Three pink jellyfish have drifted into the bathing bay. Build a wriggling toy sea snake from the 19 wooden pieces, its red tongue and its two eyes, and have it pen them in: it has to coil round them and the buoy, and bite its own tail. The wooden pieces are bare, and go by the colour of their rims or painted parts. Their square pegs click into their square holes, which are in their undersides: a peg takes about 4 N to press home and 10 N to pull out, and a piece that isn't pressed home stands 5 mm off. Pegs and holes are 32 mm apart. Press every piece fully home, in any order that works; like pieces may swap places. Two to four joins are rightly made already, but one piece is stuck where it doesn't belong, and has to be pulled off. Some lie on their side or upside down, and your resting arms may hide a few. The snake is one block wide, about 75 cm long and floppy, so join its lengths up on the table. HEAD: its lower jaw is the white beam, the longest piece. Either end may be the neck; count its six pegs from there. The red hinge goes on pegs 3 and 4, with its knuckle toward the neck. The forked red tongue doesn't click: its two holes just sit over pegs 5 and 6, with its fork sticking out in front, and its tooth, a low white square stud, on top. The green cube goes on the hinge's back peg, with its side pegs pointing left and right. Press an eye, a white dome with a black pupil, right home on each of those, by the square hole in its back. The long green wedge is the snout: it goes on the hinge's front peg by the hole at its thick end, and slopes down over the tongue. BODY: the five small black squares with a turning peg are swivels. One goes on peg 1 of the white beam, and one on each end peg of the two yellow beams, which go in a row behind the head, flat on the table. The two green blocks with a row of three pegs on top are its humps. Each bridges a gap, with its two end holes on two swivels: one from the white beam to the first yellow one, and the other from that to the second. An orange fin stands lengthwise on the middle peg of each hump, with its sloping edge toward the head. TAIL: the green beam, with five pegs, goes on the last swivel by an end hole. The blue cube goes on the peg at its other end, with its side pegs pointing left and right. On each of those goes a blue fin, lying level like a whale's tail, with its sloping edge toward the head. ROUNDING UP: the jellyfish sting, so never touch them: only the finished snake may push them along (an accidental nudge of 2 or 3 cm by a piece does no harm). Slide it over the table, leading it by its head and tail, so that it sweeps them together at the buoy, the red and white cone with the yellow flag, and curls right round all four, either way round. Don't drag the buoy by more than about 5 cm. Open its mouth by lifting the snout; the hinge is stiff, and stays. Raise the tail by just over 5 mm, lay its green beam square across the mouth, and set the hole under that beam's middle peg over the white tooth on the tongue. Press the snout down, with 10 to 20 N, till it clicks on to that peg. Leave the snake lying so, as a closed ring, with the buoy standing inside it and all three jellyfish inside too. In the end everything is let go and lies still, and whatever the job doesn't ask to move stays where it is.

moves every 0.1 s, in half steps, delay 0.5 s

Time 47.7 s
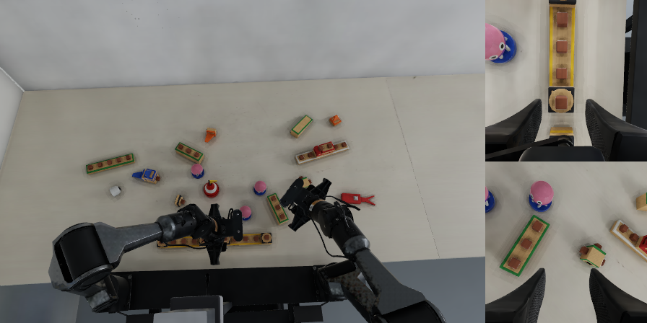C566 R550722325483586547561471574046 L494736297523597497504496400047

R504502502 L455482635511530515500
R504502502 L447490633511530513500
L437496630513528513500
L429498628513528511500
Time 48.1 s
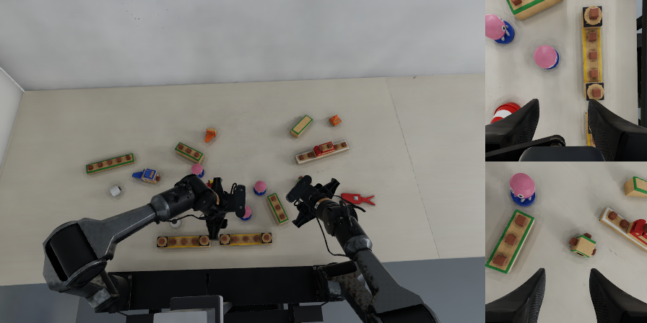C566 R554722326487586549567472568046 L494720313521598500495501400051

L422512619511526513500
L416526613509526515500
L415546599503524514500
L416560587499522514500
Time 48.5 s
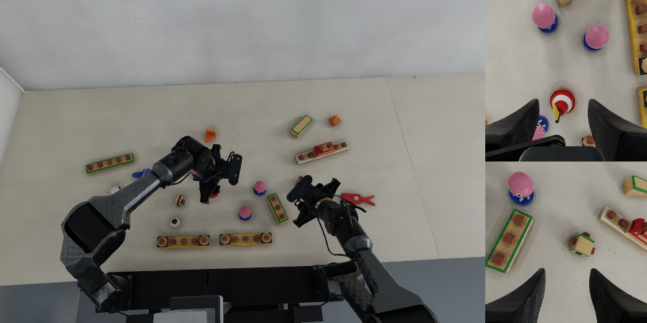C566 R554722326487586549568471568046 L488718337516599504480507402051

L425562567497520514500
L436560554497516512500
L451550537497514508500
L462544528498510506500
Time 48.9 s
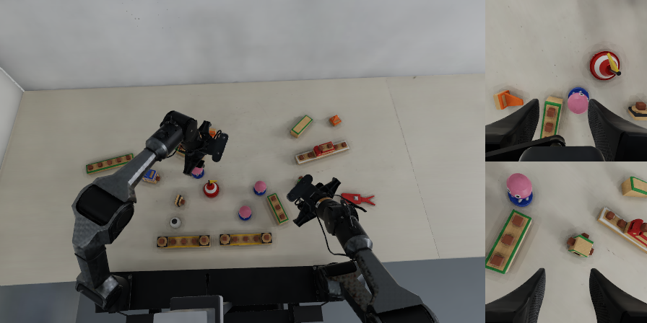C566 R554722327487586549568471568046 L476722357511599507467511406051

L479536519502508504500
L491532513502504502500
L497518510
L498508506
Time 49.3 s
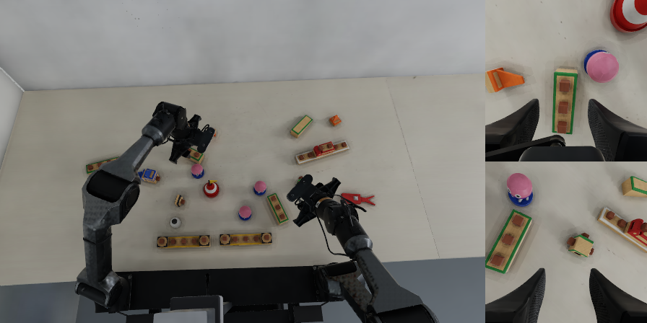C566 R554722327487586549568471568046 L464734368506600504458506410051

L498500504
L498496504
L496496504
L498496504
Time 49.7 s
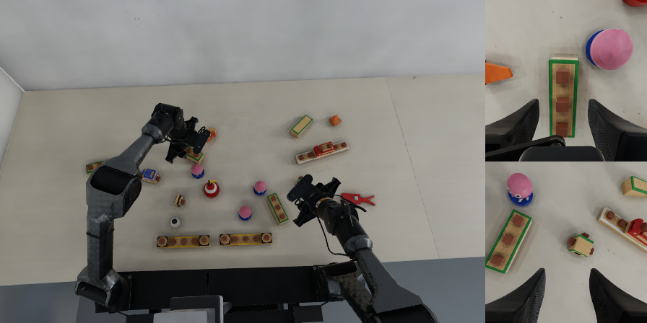C566 R554722327487586549568471568046 L461741370505600502455504411051

L498496504
L498496502
hold
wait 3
L504512500496502504500
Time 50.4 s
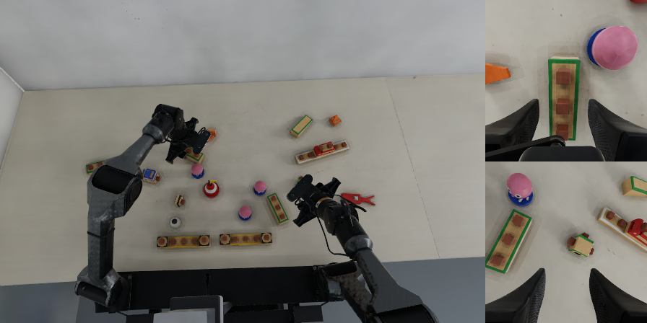C566 R554722327487586549568471568046 L460742371505600502455504411051

L508528501487504507500
L508540499489502507500
L505546490490502505500
L505538488494502504500
L507528492
L507518492
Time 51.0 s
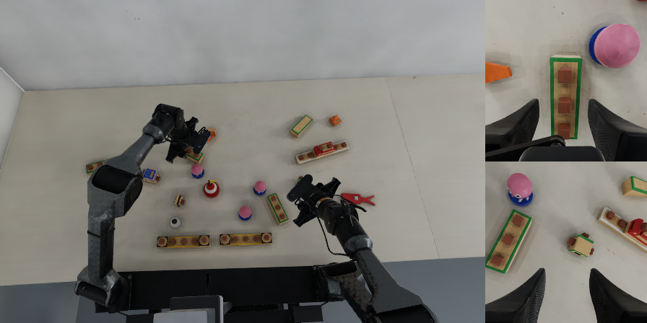C566 R554722327487586549568471568046 L460742372504600503454504411051

L507512492
L507510492
L507510492
L507510492
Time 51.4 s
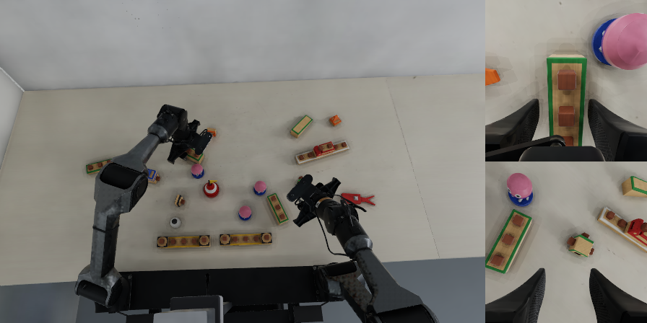C566 R554722327487586549568471568046 L460748372501600499453499412051

L507508492
L505506492498500500460
L502504496498500500460
L500502498498498500464
L500502498498498500470
